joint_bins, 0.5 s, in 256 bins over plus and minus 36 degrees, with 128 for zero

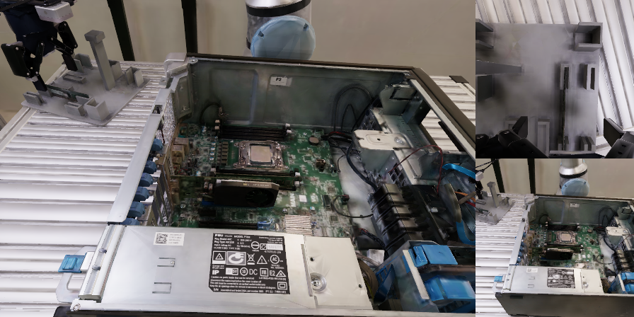R joints -2 -77 120 -133 -89 17, 121 -484 59, 0 0 -100, 95 -31 0, 88. Camera 680 -119 392, -69 6 -72, 4 100 5

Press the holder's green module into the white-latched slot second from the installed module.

128 135 132 117 128 128 58
